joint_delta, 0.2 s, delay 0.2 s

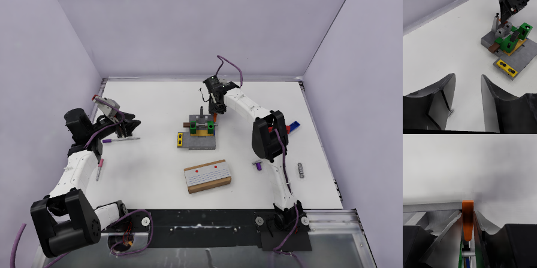R joints 29 136 120 -48 15 28, 489 -66 57, 49 -2 -87, -8 -100 -2, 14. L joints 16 69 38 15 61 15, 343 262 208, 70 -70 -15, -71 -70 0, 38. Camera -109 13 853, 51 -1 -86, -1 -100 1

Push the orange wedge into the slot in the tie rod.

R504501510494502506486 L500500500500500500501
